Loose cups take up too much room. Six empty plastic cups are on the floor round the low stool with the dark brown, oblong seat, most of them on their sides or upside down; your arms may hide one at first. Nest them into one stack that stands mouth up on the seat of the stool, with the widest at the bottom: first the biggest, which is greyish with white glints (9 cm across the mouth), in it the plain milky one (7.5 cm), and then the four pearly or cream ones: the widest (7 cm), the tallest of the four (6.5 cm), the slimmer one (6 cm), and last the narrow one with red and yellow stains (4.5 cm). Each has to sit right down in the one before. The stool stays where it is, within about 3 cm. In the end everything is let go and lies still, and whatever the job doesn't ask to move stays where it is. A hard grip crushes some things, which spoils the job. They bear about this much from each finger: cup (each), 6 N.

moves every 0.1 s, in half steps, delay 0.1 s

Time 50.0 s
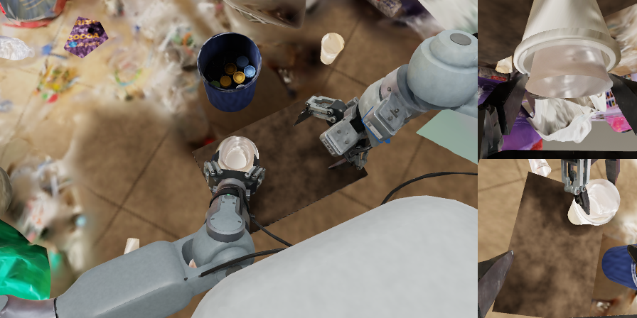C574 R534710316452587491437472573101e651629286 L501738322506571571401499510072e414677232

R500500500500500500478 L503500499500500500519
R500500500500500500484 L500500500500500500513
L500500500
hold
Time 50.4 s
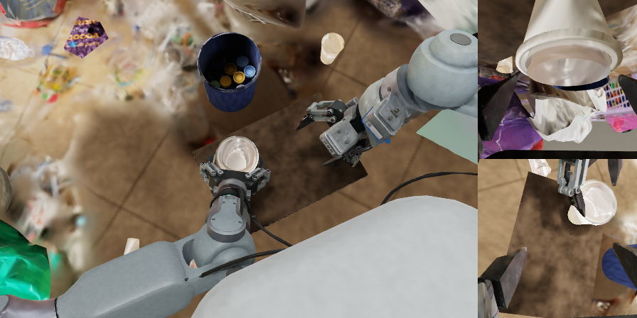C574 R534710316452587491437472573080e651629286 L501738322507571571401499510090e414677232

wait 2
R492512490501500503500
R483526479502500505500
R467548452503498508500 L498480490
R454564437504498511500 L495460482498500499500
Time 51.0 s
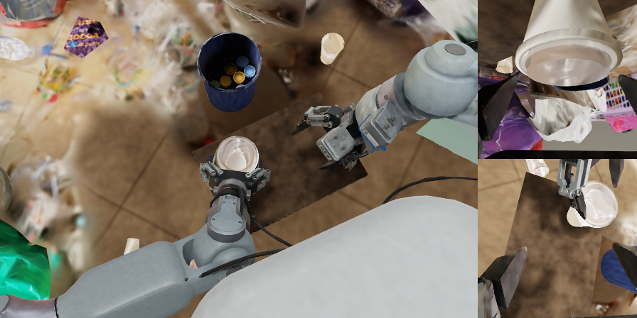C574 R532714314450586494438469572080e651632284 L501737322506571571401499510090e413676230

R446568427499496511500 L464474448491506491500
R442566429500496509500 L430496422485512484500
R439566437501498507500 L409524412484508491500
R439566437502498505500 L413536416487504494500
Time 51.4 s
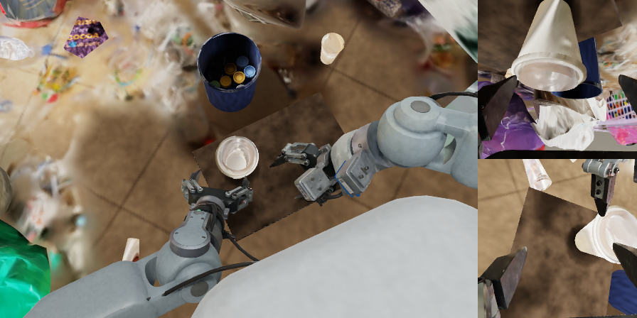C574 R522728302445583495438463569080e647648279 L491735309515575564401506515090e402665219

R438566438 L417554411486502498500
R438566438500498500500 L413562412487500500500
R437568440502494496500 L417564413488498501500e485438423
R437568440501494494500 L413570412488496503500e492446430
